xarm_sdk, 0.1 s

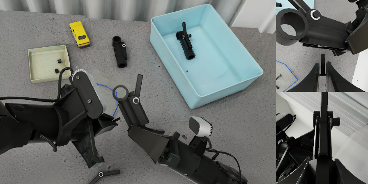R 189 -58 239, 41 88 25, 56 -3 -83, 30. L 201 4 250, 30 -68 -66, -91 -41 1, 7. Camera 0 -3 714, 50 -10 -86, -2 -99 11
right.set_servo_cartesian([188.8, -57.7, 238.6, -73.4, -30.0, -33.4])
right.set_gripper_position(255)
left.set_servo_cartesian([201.4, 4.2, 250.0, 178.9, -48.4, -64.7])
left.set_gripper_position(57)

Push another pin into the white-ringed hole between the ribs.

right.set_servo_cartesian([190.8, -58.8, 238.7, -73.1, -29.8, -34.0])
right.set_gripper_position(0)
left.set_servo_cartesian([202.6, 8.2, 253.9, 179.6, -49.7, -64.2])
left.set_gripper_position(0)
